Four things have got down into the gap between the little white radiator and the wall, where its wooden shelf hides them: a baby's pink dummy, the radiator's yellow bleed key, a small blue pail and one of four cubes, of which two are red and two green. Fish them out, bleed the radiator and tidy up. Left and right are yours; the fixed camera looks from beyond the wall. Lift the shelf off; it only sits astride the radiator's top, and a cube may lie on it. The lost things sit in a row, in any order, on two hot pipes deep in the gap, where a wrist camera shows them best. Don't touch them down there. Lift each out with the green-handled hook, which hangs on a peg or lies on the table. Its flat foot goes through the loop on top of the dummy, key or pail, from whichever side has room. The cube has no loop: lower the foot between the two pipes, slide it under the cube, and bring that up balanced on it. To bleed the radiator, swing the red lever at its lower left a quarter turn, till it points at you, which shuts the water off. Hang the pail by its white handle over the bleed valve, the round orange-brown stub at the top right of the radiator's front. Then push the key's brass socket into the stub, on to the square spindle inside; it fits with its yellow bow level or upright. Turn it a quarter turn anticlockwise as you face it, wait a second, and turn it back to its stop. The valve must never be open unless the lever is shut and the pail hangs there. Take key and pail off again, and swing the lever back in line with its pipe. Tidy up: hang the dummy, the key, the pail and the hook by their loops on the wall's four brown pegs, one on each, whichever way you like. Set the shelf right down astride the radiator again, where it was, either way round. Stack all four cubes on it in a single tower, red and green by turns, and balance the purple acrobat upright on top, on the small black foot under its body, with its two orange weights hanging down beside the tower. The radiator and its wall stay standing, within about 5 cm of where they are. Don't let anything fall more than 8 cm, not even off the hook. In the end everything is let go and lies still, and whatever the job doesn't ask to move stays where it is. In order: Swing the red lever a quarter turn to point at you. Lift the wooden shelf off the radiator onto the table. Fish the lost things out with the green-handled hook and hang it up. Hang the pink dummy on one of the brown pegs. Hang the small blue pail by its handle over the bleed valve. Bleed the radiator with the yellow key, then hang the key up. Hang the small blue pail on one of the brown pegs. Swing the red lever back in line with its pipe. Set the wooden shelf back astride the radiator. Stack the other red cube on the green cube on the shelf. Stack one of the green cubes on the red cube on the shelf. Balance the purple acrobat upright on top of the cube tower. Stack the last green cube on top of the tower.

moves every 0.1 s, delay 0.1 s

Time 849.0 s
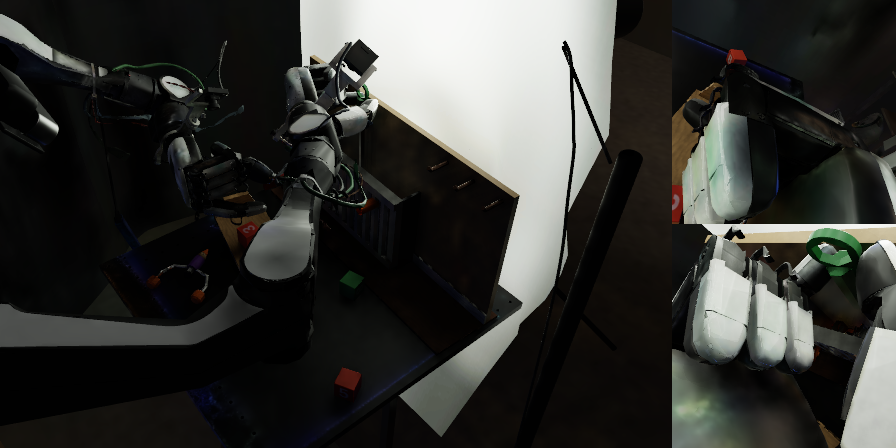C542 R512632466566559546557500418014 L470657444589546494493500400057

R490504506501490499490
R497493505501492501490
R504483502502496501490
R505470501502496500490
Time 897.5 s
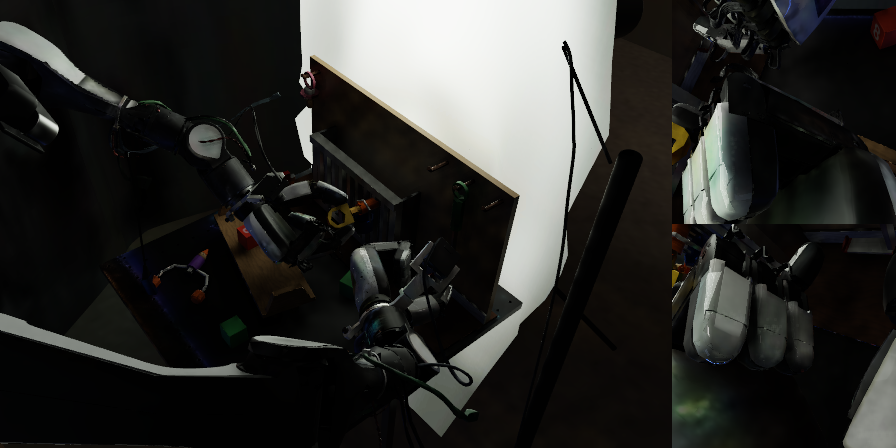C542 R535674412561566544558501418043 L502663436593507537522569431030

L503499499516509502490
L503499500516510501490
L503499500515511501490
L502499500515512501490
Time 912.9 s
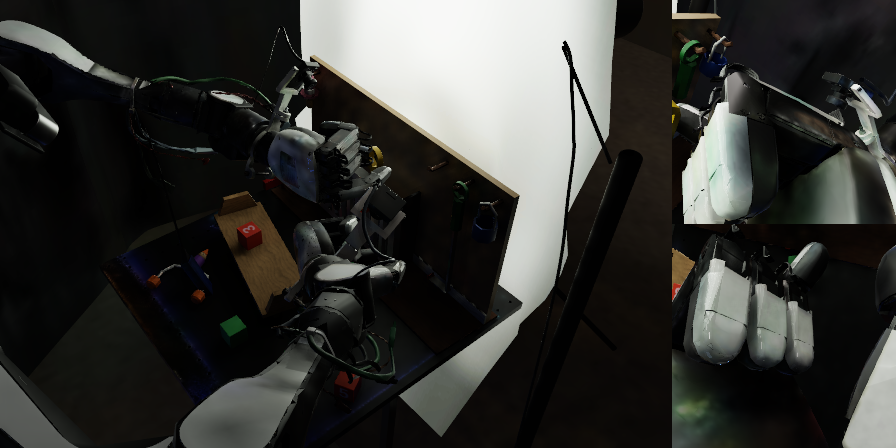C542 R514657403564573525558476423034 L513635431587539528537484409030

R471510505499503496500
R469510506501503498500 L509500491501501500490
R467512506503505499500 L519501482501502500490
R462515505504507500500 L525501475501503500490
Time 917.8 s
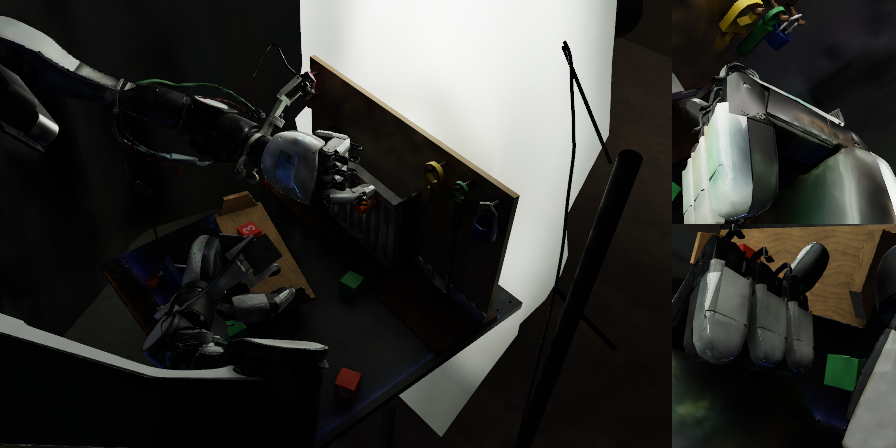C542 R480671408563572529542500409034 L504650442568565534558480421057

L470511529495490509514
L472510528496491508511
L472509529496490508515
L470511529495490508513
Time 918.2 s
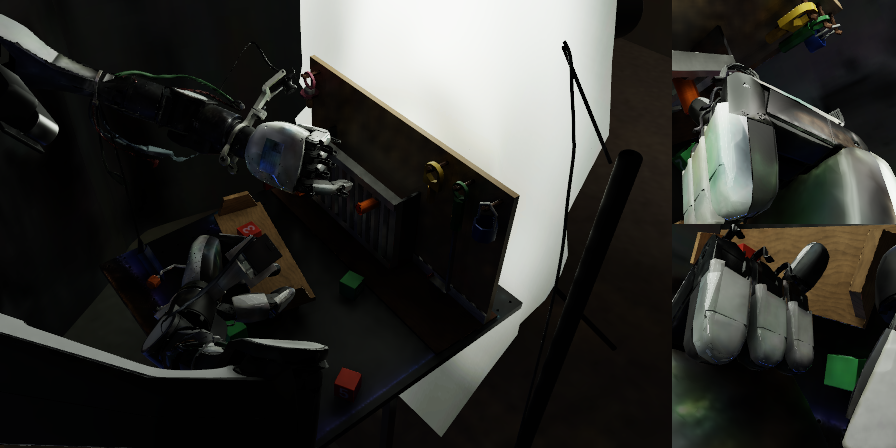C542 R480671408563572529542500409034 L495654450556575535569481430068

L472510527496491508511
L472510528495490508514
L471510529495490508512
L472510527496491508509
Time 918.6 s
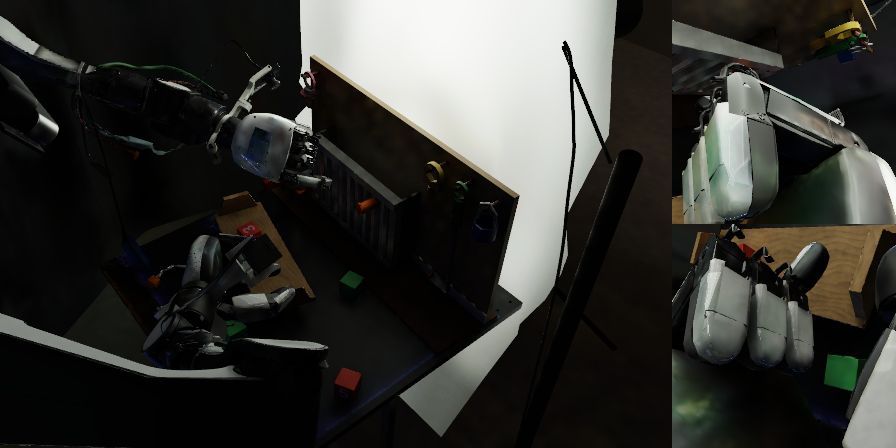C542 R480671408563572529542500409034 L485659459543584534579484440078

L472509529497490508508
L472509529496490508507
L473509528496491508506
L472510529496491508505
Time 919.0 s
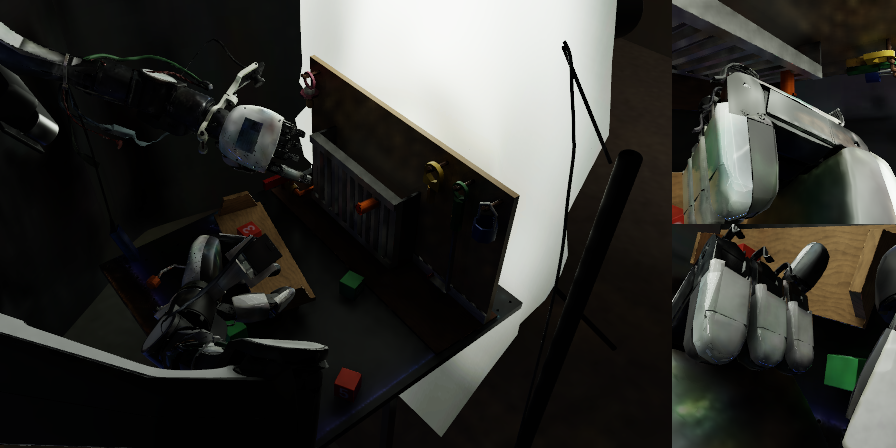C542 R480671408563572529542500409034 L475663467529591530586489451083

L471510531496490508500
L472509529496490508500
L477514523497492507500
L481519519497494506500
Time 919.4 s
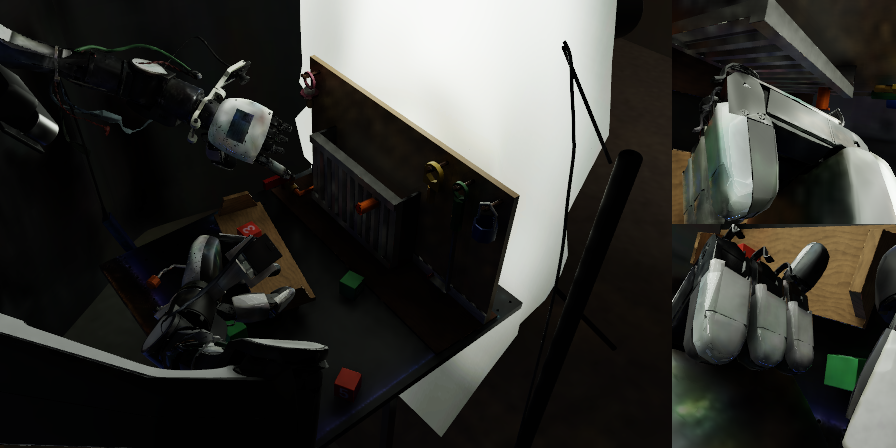C542 R480671408563572529542500409034 L465668476515595526592496462084

L489527510498497504500
L496530505
L492521506
L485511511
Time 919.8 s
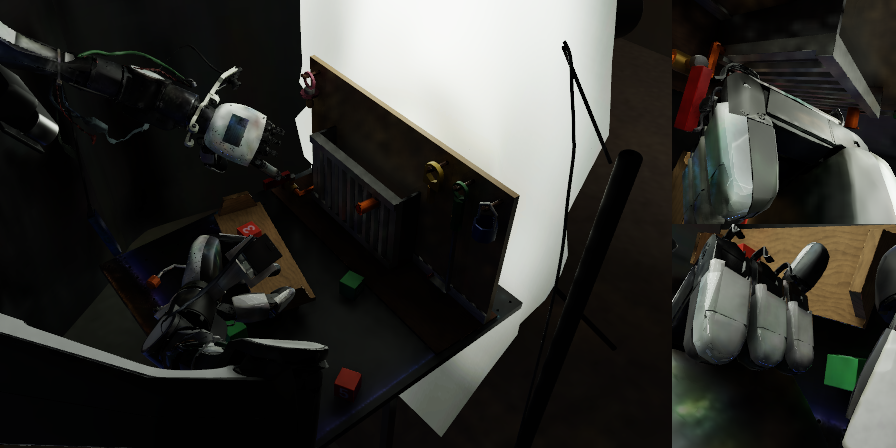C542 R480671408563572529542500409034 L461675483512596526594497466084

L482510518500499503500
L481510523501499504500
L484510526502499505500
L487510528503498505500
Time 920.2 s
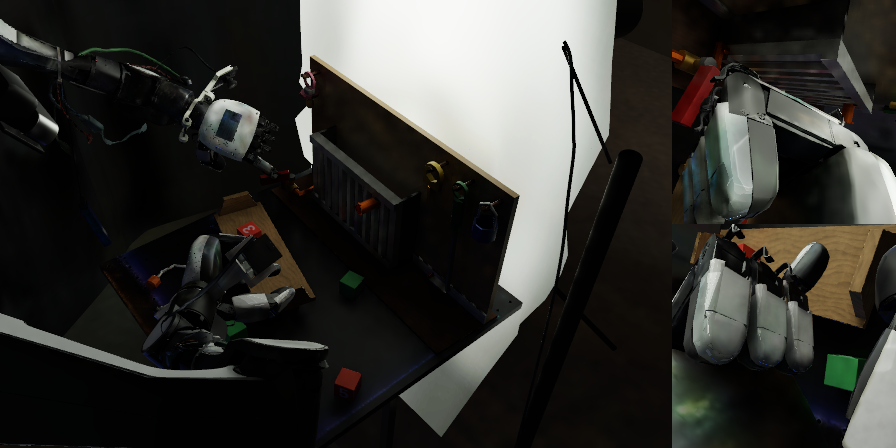C542 R480671408563572529542500409034 L459675486515597520593493464085

L490509526504498504500
L494509521503498504500
L499506515502498503500
L503501511
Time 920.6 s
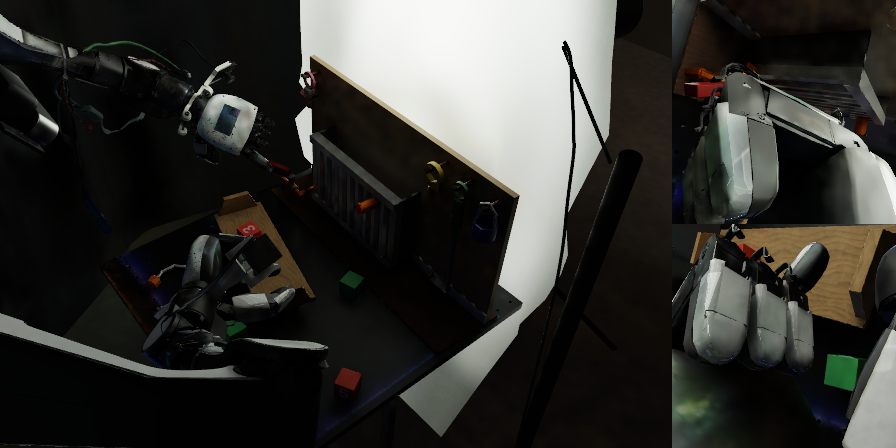C542 R480671408563572529542500409034 L456678493511597523594498465085

L504500510
L503499508
L503499508
L503499509
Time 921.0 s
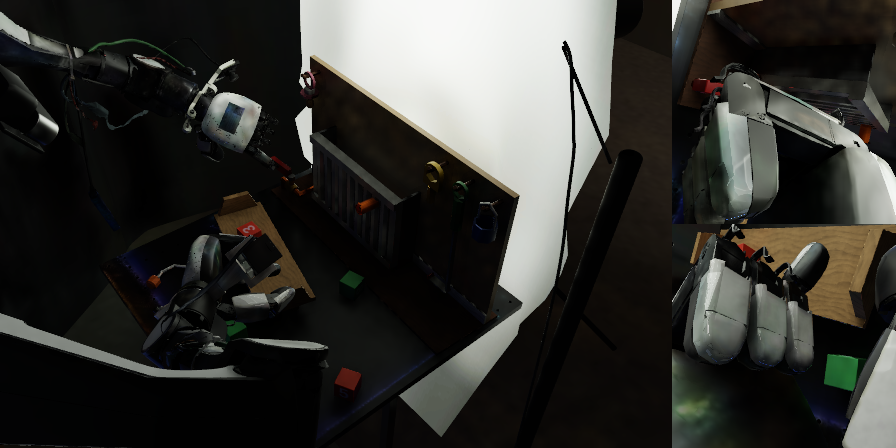C542 R480671408563572529542500409034 L457678495510597523594499465085

L502499508
L501499506
L500499505
L500500505
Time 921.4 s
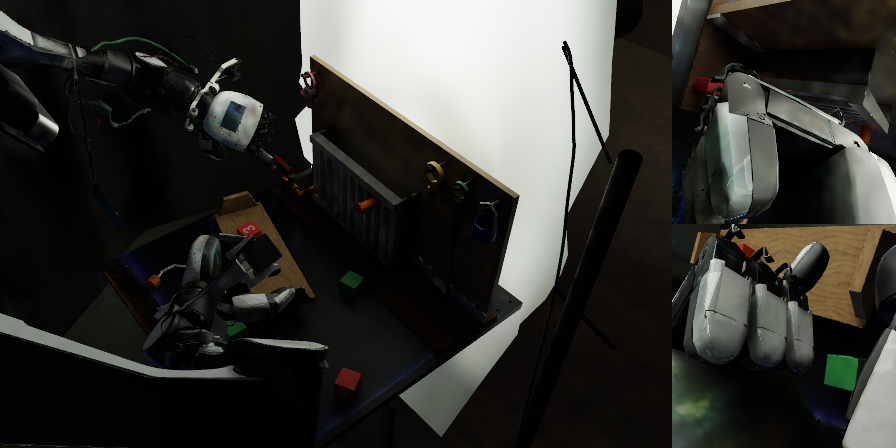C542 R480671408563572529542500409034 L458678496510597523594499465085

L500499505
L500500505
L500500505
L500500505
L500500504
L500500504
L500500504
L500499504
L500500504
L500500504
L500500504
L500500504
L494483498502501499500
L487467491503503498500
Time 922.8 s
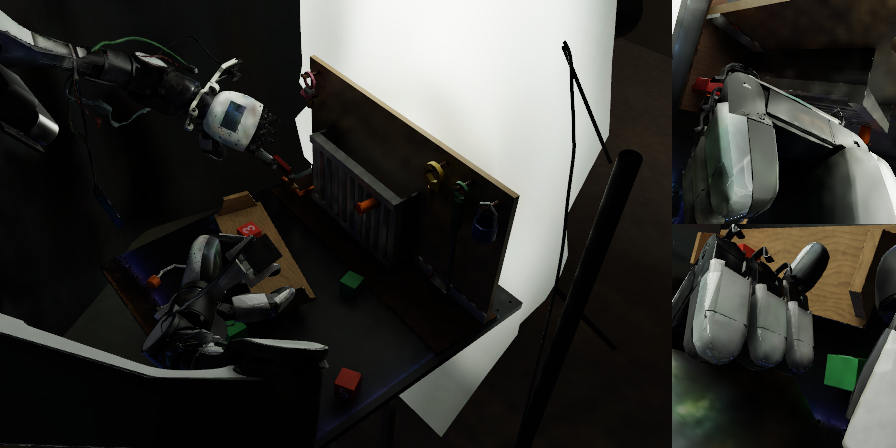C542 R480671408563572529542500409034 L458678496509597524593500464085

L489464480503510496486
L490471476504516495486
L492481471504519495478
L494485468503520496483
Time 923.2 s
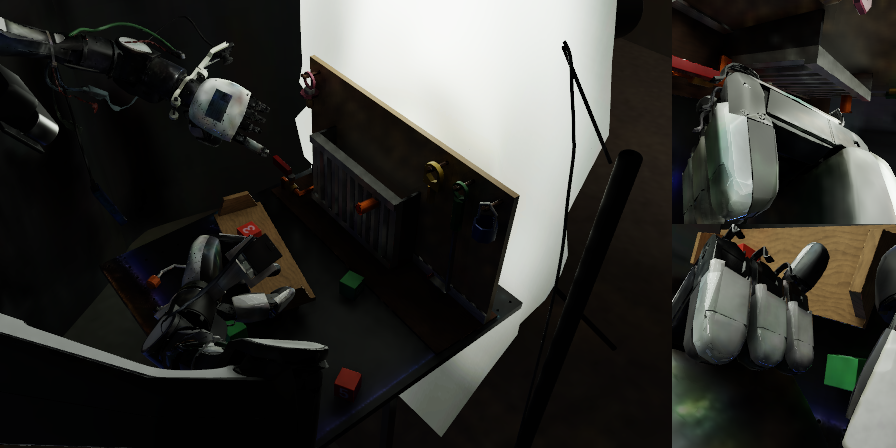C542 R480671408563572529542500409034 L456667491518594529588498453075

L494491466503520497478
L493495467504520497485
L494501465503520497480
L496505463502520497486
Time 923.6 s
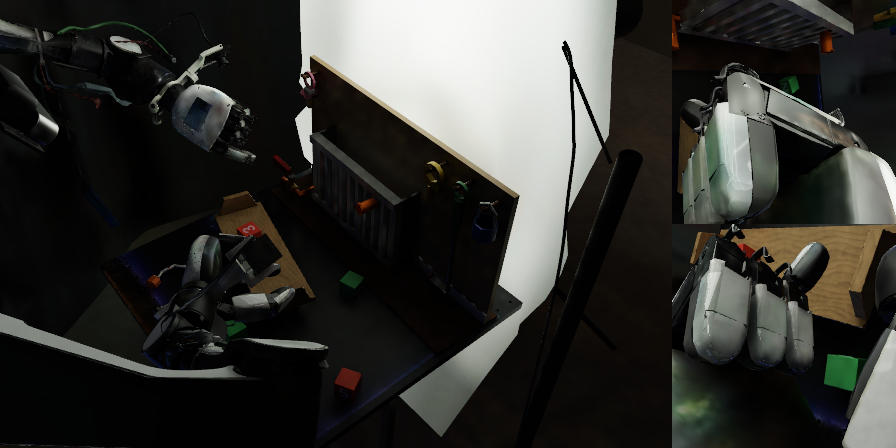C542 R480671408563572529542500409034 L455663481531590531573497432049

L496505473499513499492
L496507475499512499494
L497509476501513498495
L496510475500514499500
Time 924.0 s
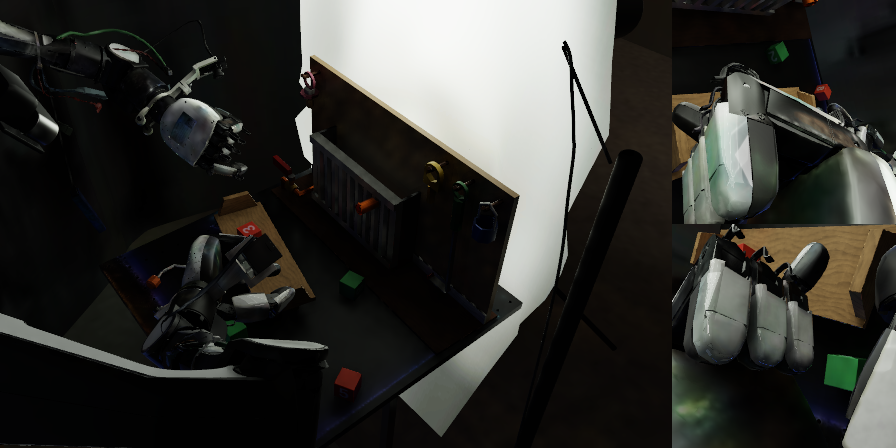C542 R480671408563572529542500409034 L455665474540587529561498421036

L497507480499509500500
L497507482499508500500
L497507485500508500500
L496507485499508500500
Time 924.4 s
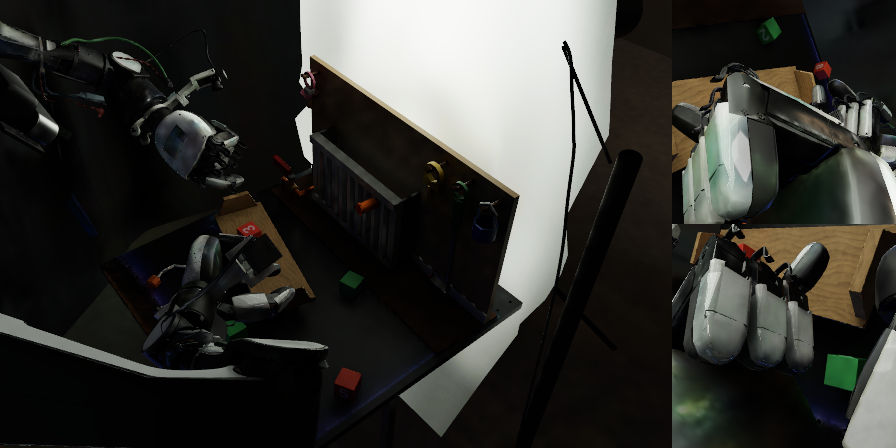C542 R480671408563572529542500409034 L454667468545585527552500414034

L497506484499507500500
L496506485499507500500
L497505487499506500500
L497505487498506501500
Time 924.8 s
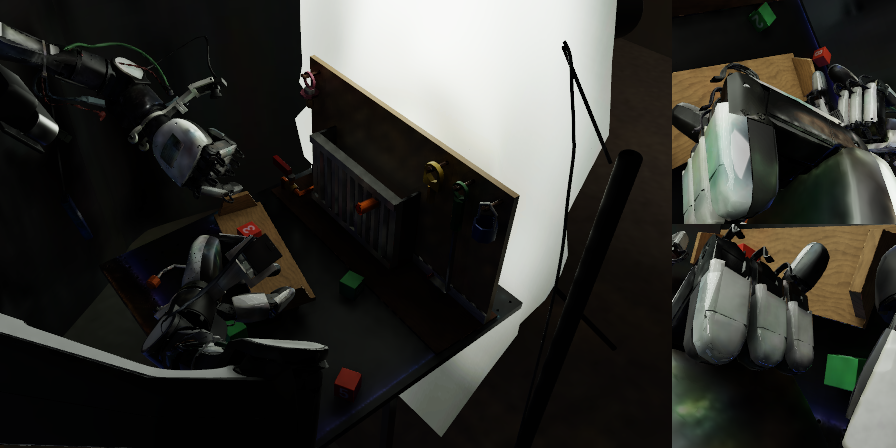C542 R480671408563572529542500409034 L454669466548584526547501412034

L497505487499506501500
L497503489499505500500
L497502490498503501500
L497501492497502501500
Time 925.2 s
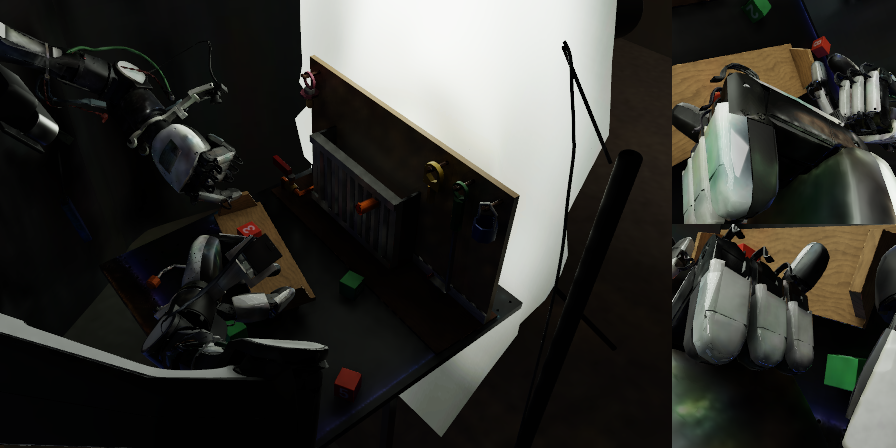C542 R480671408563572529542500409034 L454670465549583525543502410034

L497500493498502501500
L497501492498502501500
L497500492498502501500
L498500494
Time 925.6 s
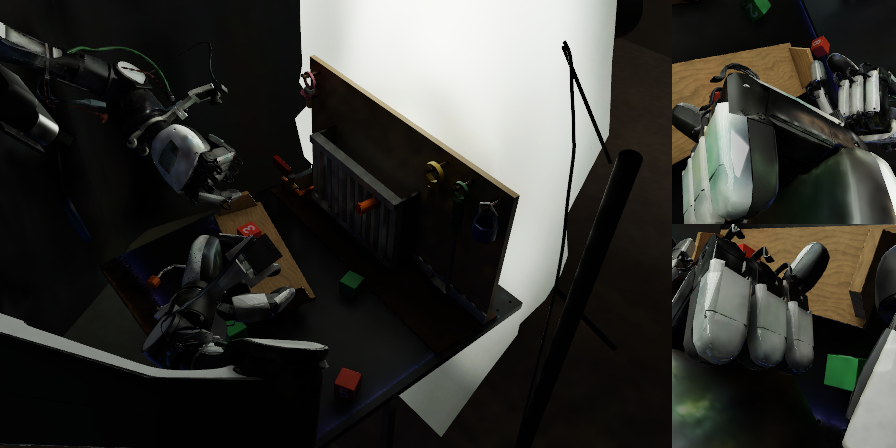C542 R480671408563572529542500409034 L454670464549584524543501410034

L498500497
hold
hold
hold
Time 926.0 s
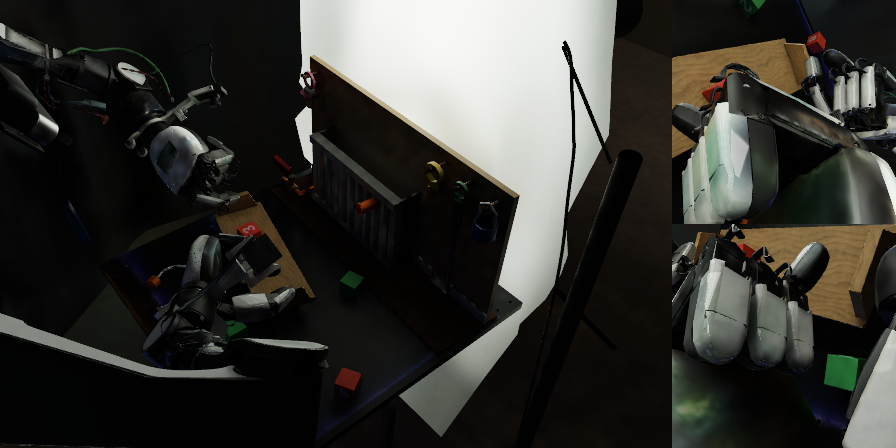C542 R480671408563572529542500409034 L454670463549584523542500409034

hold
R502508501500500500495 L502507501
R503514502500500500495 L503513502
R504516502 L503515502
R502510502 L503511499
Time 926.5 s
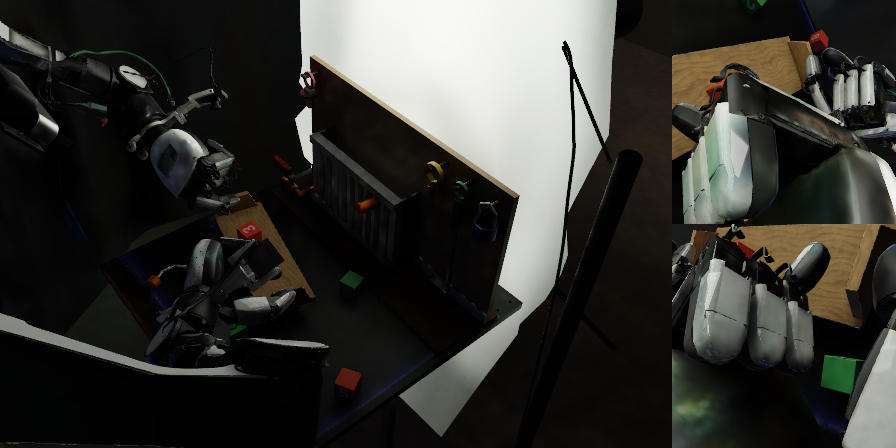C542 R480674409562573529542500409031 L453673463549584523542500409034

R502508502 L503509499499500500493
R502508502 L503508500499500499493
R502509501 L503509501
R502508501 L502509500
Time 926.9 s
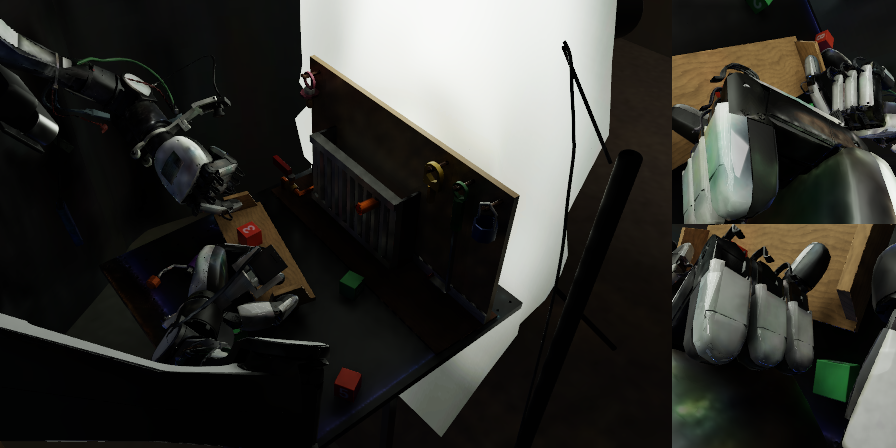C542 R481677409562573529542500409031 L454676464549584522542500409029

R501509501 L503509500
R502509501 L502509500
R501506501 L502506500
R501503501500500499471 L501503499500500501473
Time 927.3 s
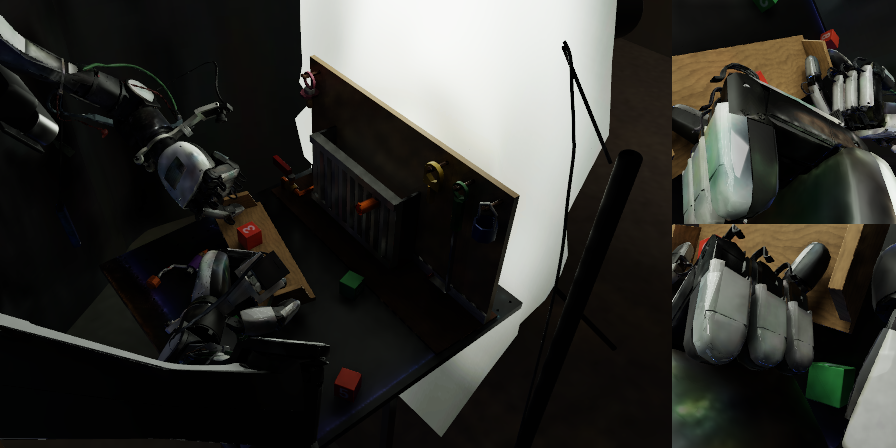C542 R482679410562573529542500409031 L455679464549584522542500409028

R500501501500500499471 L501501499500500500473
R500501500500500500484 L501500500500500500486
hold
hold
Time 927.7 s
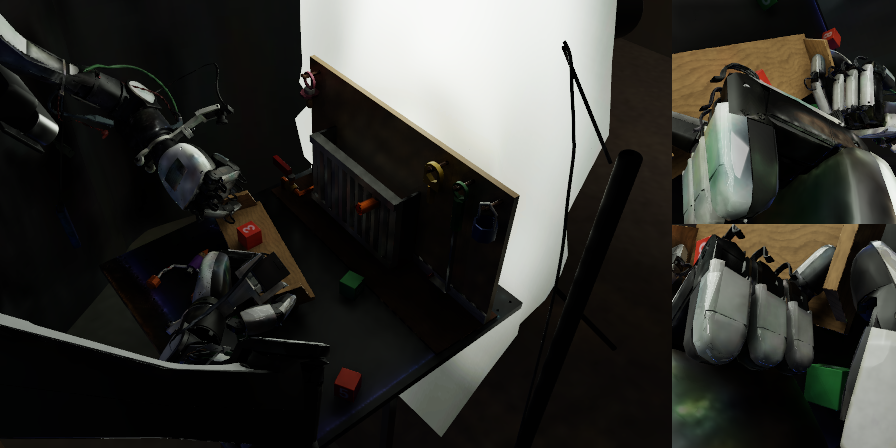C542 R482680410563572529541500409008 L455679464549584522542500409008

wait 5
R501483501 L501484501
R501467501 L500467502501499500496
R503455501 L501455503
R503451502 L500452504501499497496
R507452503502498499496 L502452505501498497496
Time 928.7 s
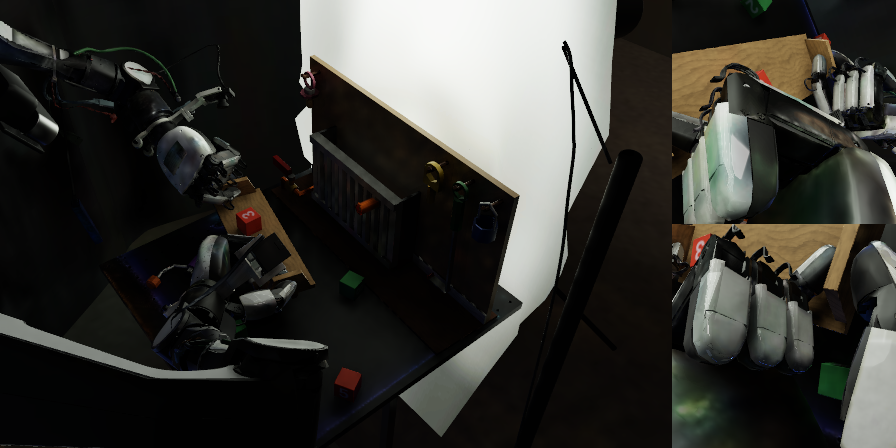C542 R482670409562573527542499409008 L455669464547586523542501409008

R512453504502498499496 L505453506501497497496
R520451506501497498496 L509451507501495496496
R524451506500497499496 L511451507500494497496
R528454507501496499496 L515454506500495497496
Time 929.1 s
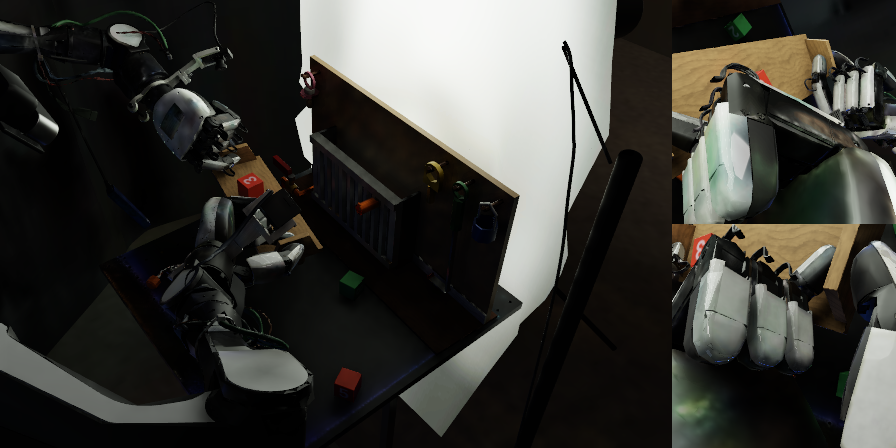C542 R486654412561573530546498411008 L457653465545586525546501411008

R529459509503496501496 L518459506501495496496
R532472513502496500496 L523471510501496497496
R534482517501496500496 L527481512500496497496
R523491512 L520490508
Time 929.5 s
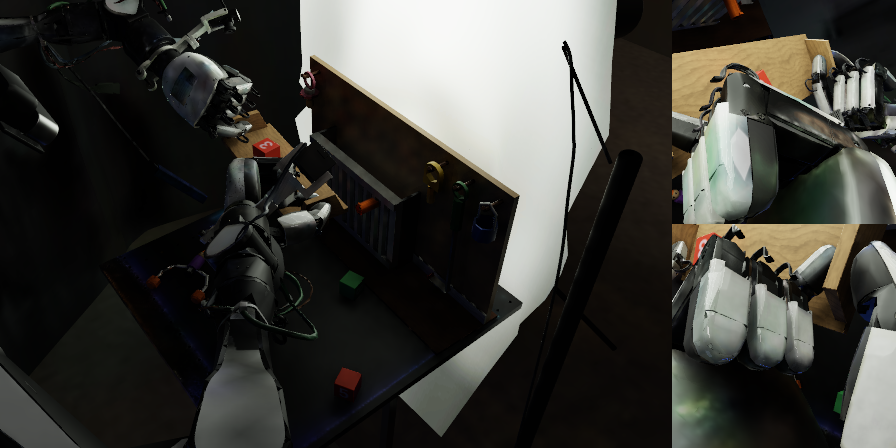C542 R498640417559572536553499415008 L465640468545585528552500415008

R524496513501499502496 L520495509500498499496
R528498516501498502496 L524497512500497500496
R525498514 L522497510
R526498515501498501496 L523497509500498499496
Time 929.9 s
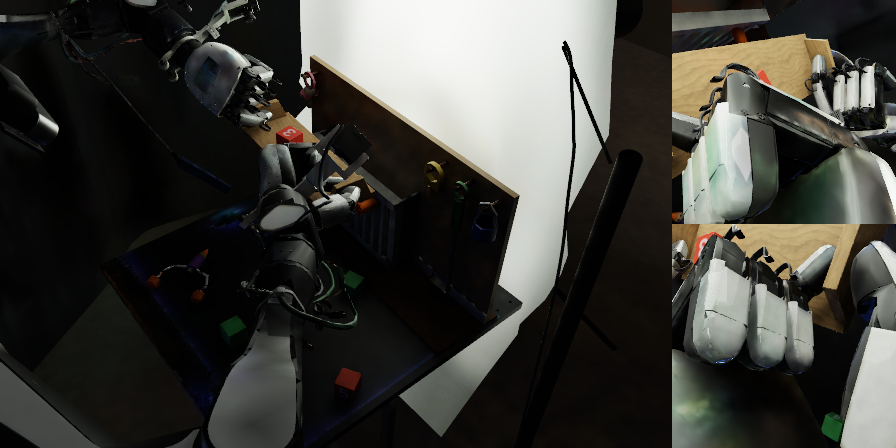C542 R506639422558572539556500417008 L471639472544585529555500416008

R530497517501497501496 L525497510500497500496
R525497514 L521497508
R522498514 L521499508
R522499515 L522502511
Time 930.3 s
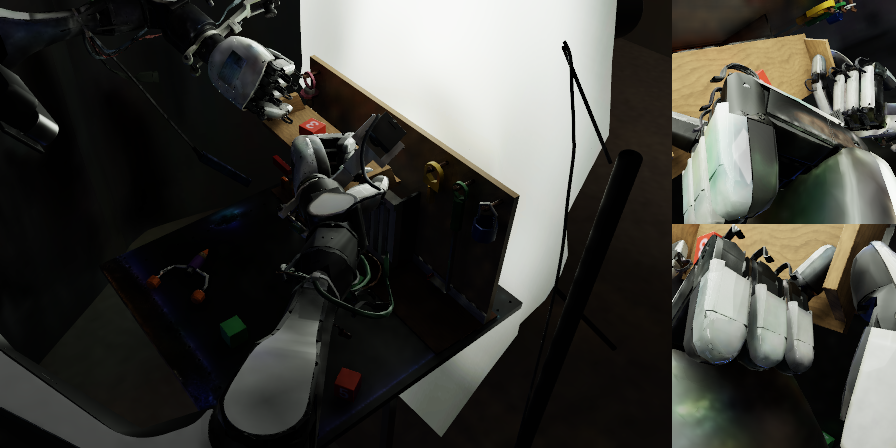C542 R515639427556572541559500419008 L479638476543585531558500418008

R523500517 L524502514
R523500517 L524502513
R515507510 L517507507
R508514503500501501496 L510513502500499500496
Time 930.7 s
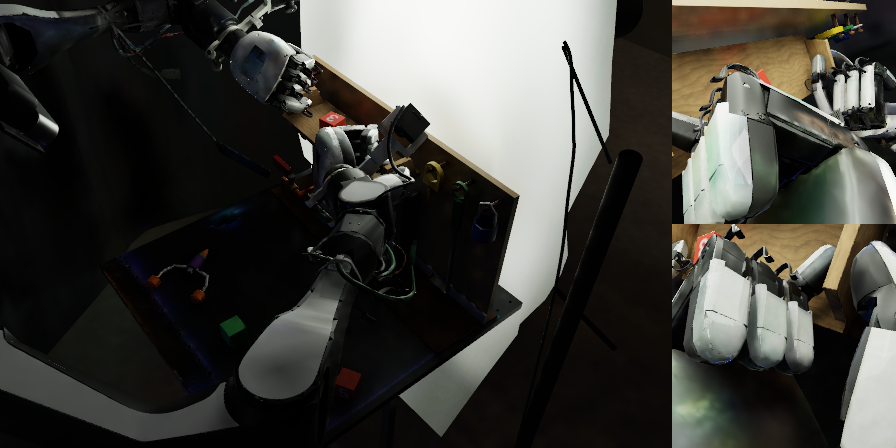C542 R523639433557571541559500419008 L486639482544584531558500418008

R503512500 L503510500
R502511500 L501510500
R501511501 L500511502
R500509500 L500509501
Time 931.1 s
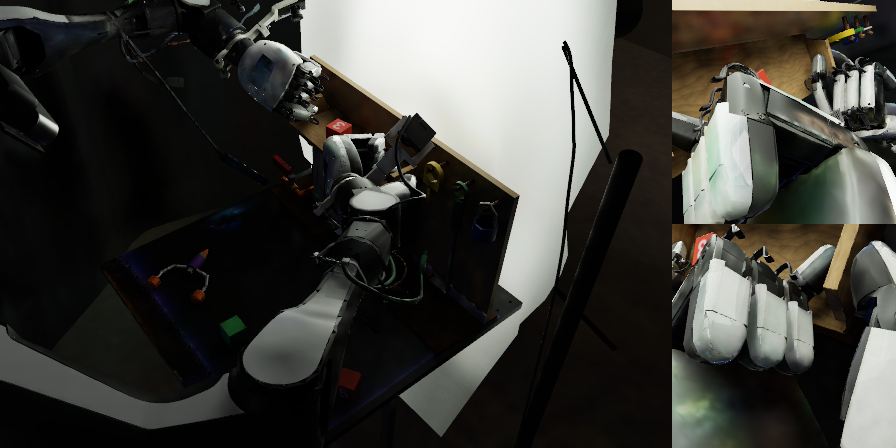C542 R525644433557571541558500419008 L488643482543584532558501419008

R500508500 L500508500
R500507500 L500507500
R500508500 L500507500
R500507500 L500507501
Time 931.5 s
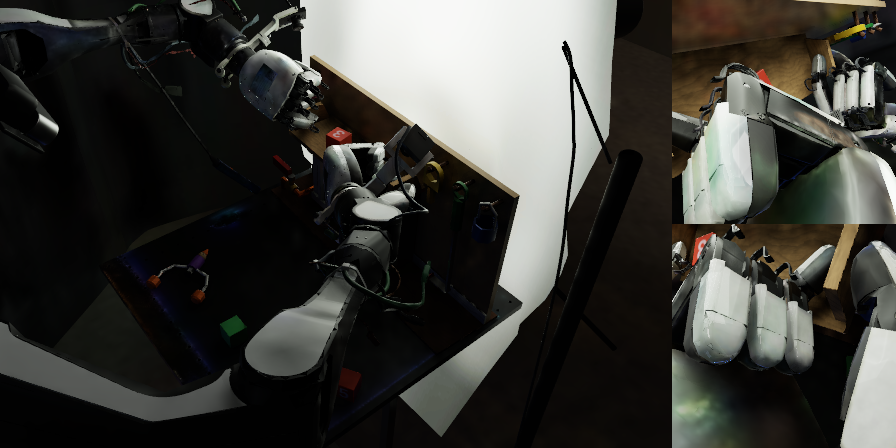C542 R525648433557572540558500419008 L488647482543585532558501419008

R499507501 L500507500
R499507501 L500507500
R499505501 L500505501
R499502500 L500503500
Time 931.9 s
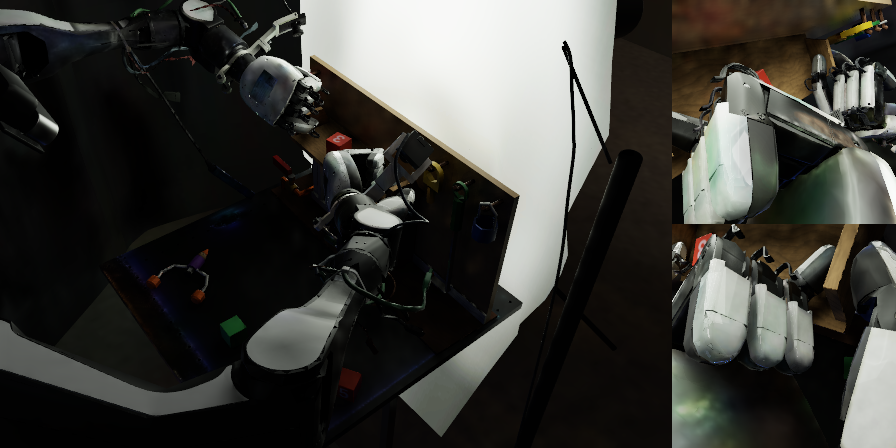C542 R525650433557571541558500419008 L488649482544584532558501419008

hold
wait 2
R499501500500500502515 L500500501499500500516
R499501500500500501515 L500500501499500500516
R500501500500500501511 L501501499500500500512
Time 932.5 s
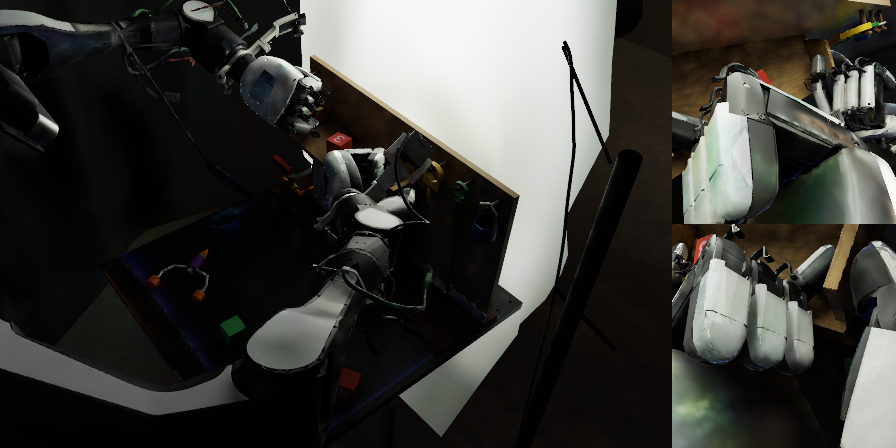C542 R525650433556572540558501418011 L488649482544584531558499419011

R500500500500499500507 L500501500501500500507
R500499500500500499506 L498500502500500500505
R501499500500500499505 L498500502
R501500500500500500505
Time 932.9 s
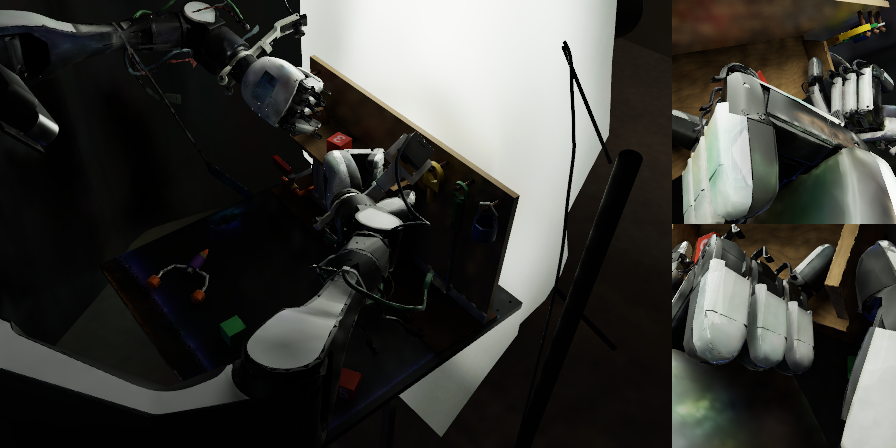C542 R525650433556572541558501418013 L488649481544584531558499419014

hold
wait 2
R493482492 L490482493
R485464484 L481465487500500499500
R485476476500496499512 L480475479500502492510
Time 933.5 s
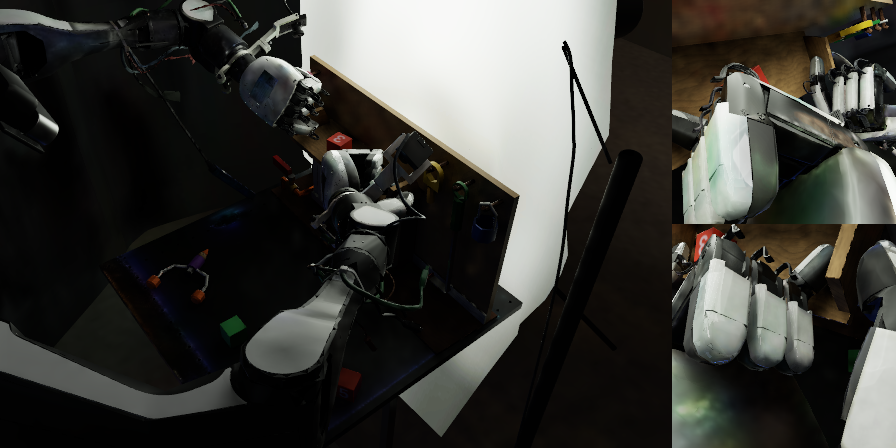C542 R523648432555574539557501418014 L487647480542585531558501419014

R490500470498492499512 L481497475500503488510
R493521466495492503510 L478518475499503492508
R496523465495493504516 L478520475498502493513
R496523465495493504514 L481519474497501494512
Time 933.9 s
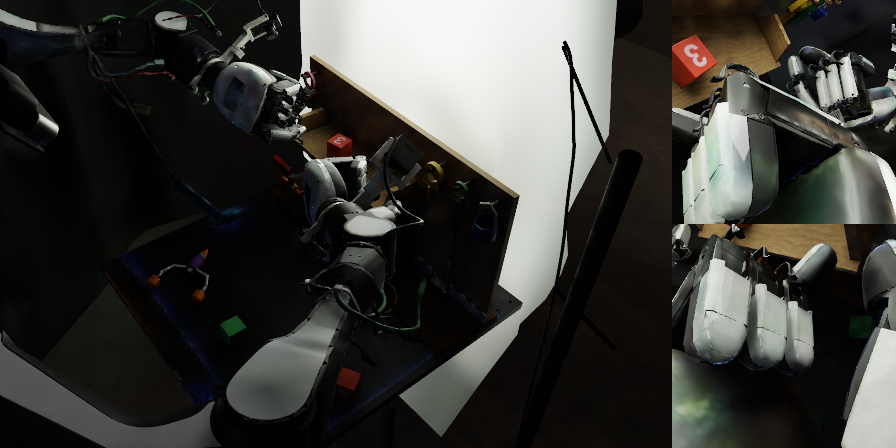C542 R517647422550575543566499425021 L482644468557577528552492415020

R495522467495492504511 L482520472497501495509
R494522468495492504516 L483519471496500496513
R494522468495492504515 L483520470496499497511
R495522468495493504512 L483519470496499498509
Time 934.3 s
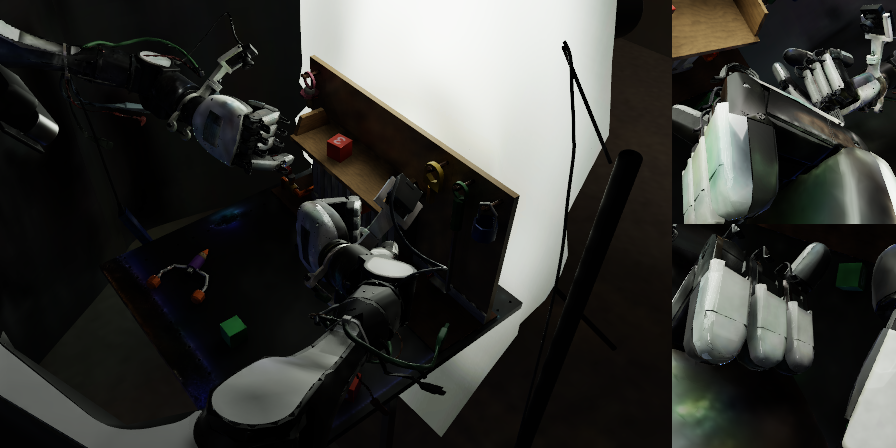C542 R513656411541580544575498434032 L477651458565572525550484415029

R495522468495493503516 L484520468496498500513
R495522467495492503514 L485519467496498501512
R494522468495492504511 L485519467496498502509
R494522470495493504510 L486518466496498503513
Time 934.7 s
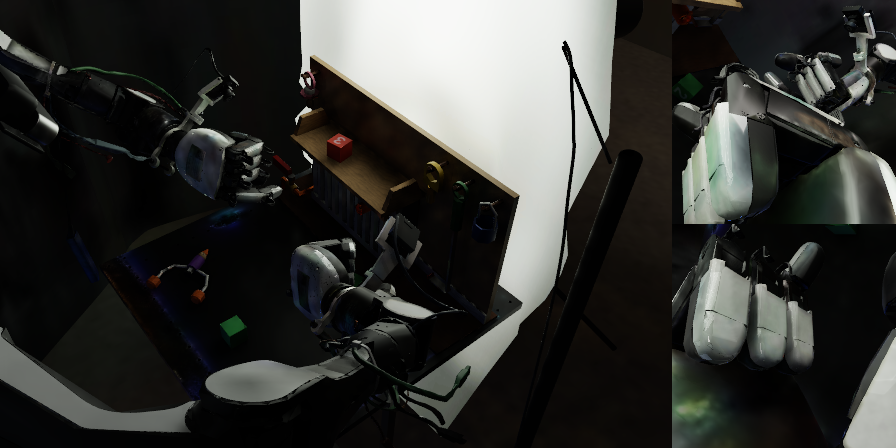C542 R510664399532584543582498443043 L472657446567571524552479417038

R493523471496492504509 L486519466496498505512
R491523471496491504507 L487519464497498505509
R494516481496495503506 L491512476498499504507
R494515483496496503505 L490513474497499506509
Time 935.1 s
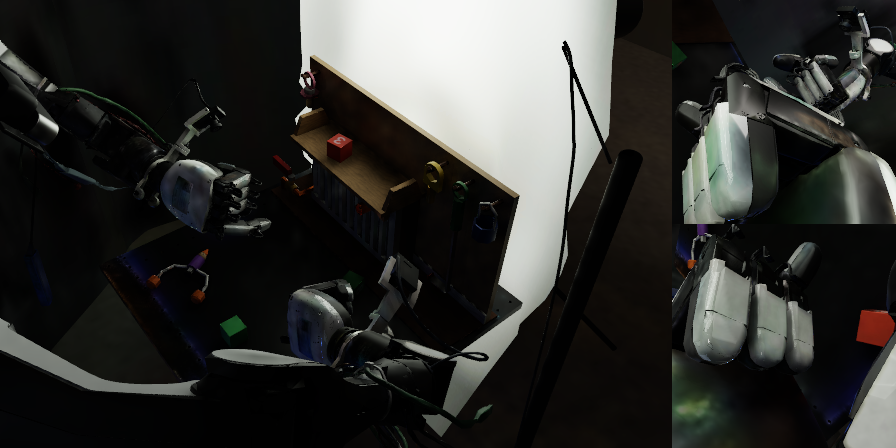C542 R508672388524588542588499452047 L467664435563574524555479419045

R494516480497494503505 L489514471499498507509
R493519475496493503505 L487517466499498508507
R496514483497495502505 L487517462499500510506
R497508491498498501505 L488516463498500512505
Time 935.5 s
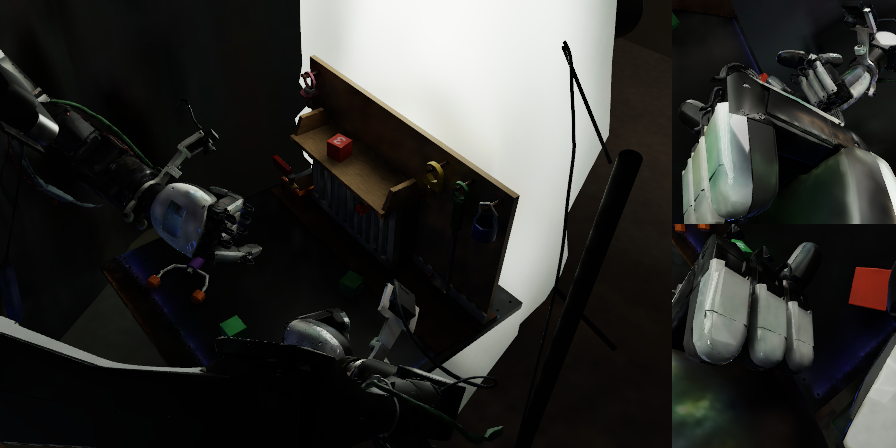C542 R505678381518590540591500459048 L463669426555579526560484422049

R498504496499499501505 L490513467499501510500
R499502498 L495507476499501506500
R499502499 L495507480500501506500
L495507483500501506500
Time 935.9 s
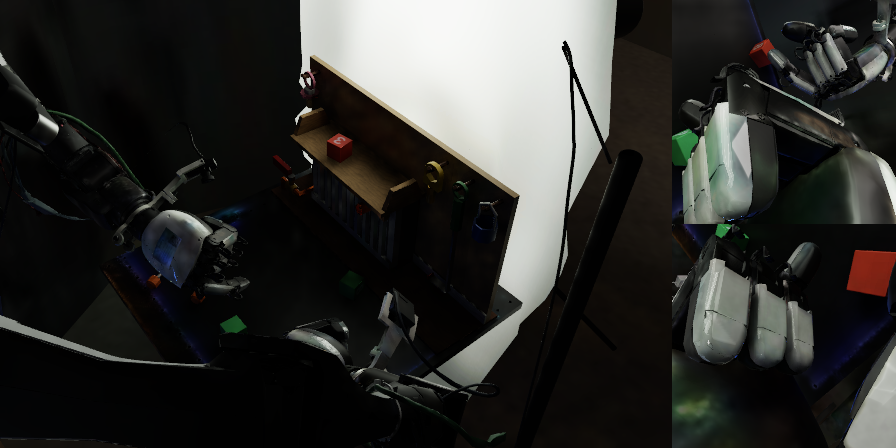C542 R505679379516591539592501461048 L460674416545586526562491422050

L495507483500502506500
L496505485500502505500
L497503488500501504500
L498503490
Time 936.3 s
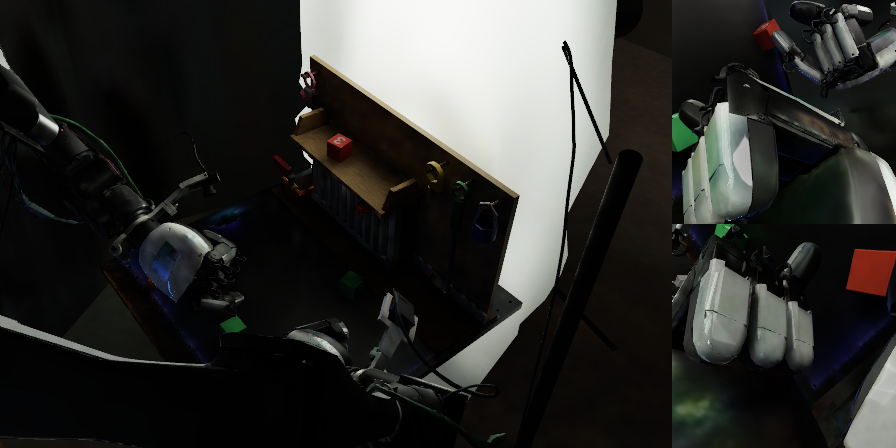C542 R504680379516591539592501461048 L458676412539589526561496421050

L498503490500501503500
L498503492
L499501493
L499502492500501502500
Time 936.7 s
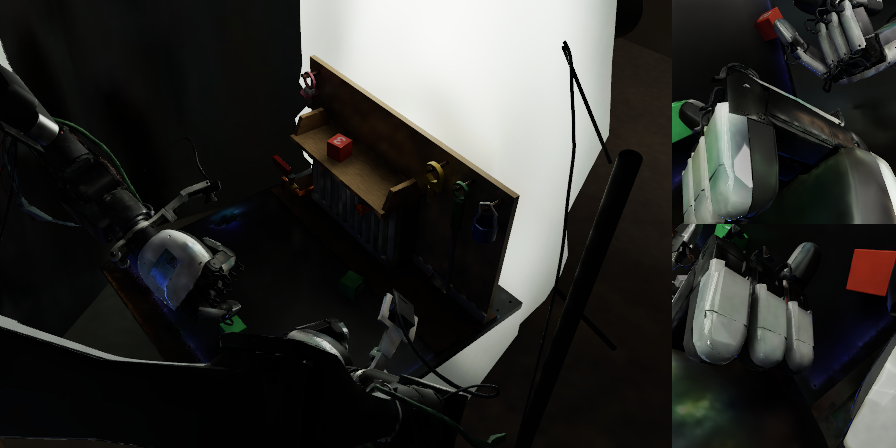C542 R504680379516591539592501461048 L457677410536590526561498421050

L498502493
L499500495
L500499497
L500500498
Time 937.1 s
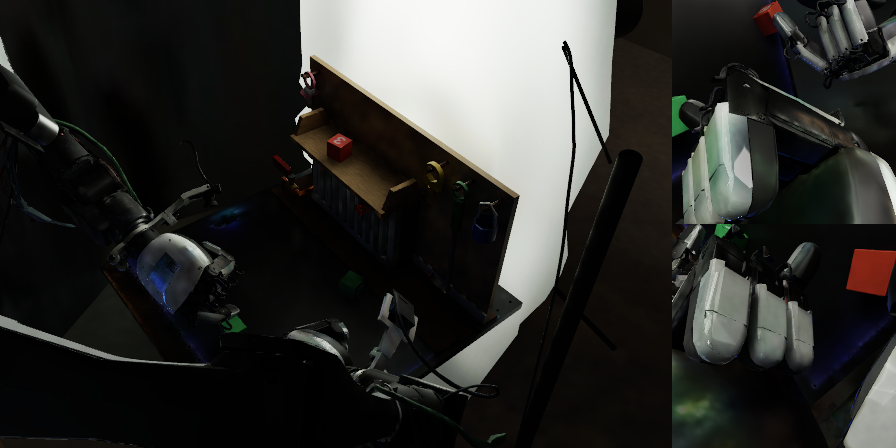C542 R504680379516591539592501461048 L457678408534590526561500421050

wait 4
R501510499 L507509490500501500500
R501519499500501499500 L512516483500502501500
R500520499 L510517480498502502500
R498520499499501501496 L506516484
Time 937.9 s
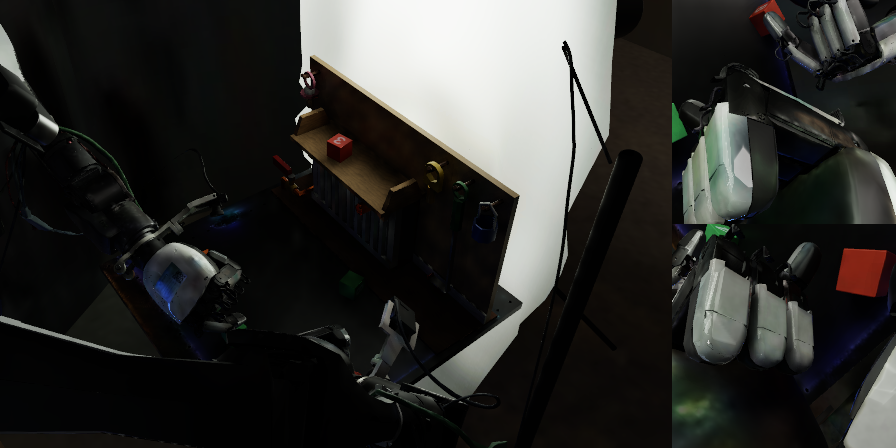C542 R505683379517590539592500460049 L460680405535590526560500420050

R499519500 L504515489
R499519500 L503514492499499501500
R498513500 L502509494
R498506500500500500460 L500509495498499500496
